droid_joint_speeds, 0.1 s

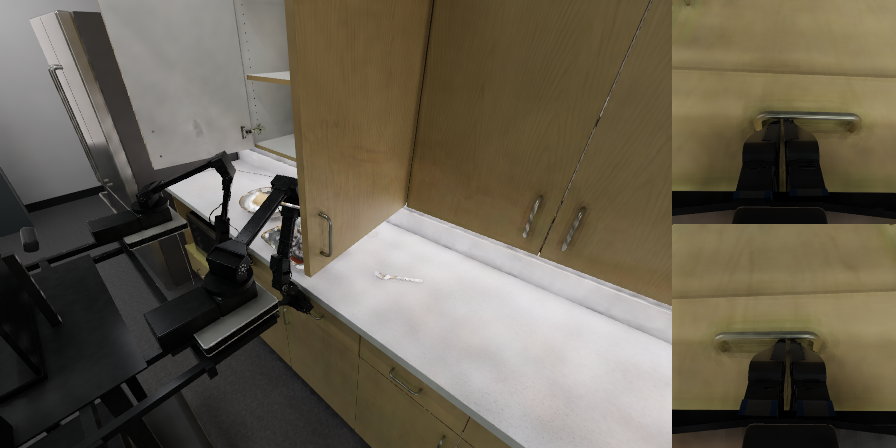R joints 18 69 41 14 -49 -172, 289 -241 -110, 47 -4 -88, 4 100 -2, 2. L joints -37 66 37 -31 -43 168, 283 163 -109, 48 4 -88, -7 100 1, 2. Camera -228 -897 780, 61 59 -52, 70 -72 0

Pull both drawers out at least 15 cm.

[0.24, 0.01, 0.14, 0.21, 0.17, 0.14, 0.98, -0.22, -0.05, 0.10, -0.23, 0.30, -0.05, 0.98]
